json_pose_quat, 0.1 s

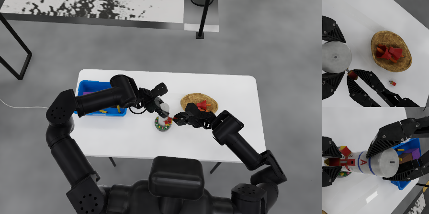R 459 -20 175, 23 66 -72, 95 -32 2, 16. L 486 48 229, 22 -44 -87, -89 -45 -1, 56. Camera -26 35 1298, 44 3 -90, 9 -100 1
{"right": {"position": [0.459, -0.020, 0.175], "rotation": [0.214, -0.750, -0.545, -0.309], "gripper": 0.016}, "left": {"position": [0.486, 0.048, 0.229], "rotation": [0.131, 0.822, -0.509, 0.218], "gripper": 0.056}}

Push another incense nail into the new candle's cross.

{"right": {"position": [0.461, -0.018, 0.178], "rotation": [0.214, -0.747, -0.546, -0.313], "gripper": 0.000}, "left": {"position": [0.484, 0.048, 0.227], "rotation": [0.132, 0.822, -0.509, 0.217], "gripper": 0.043}}
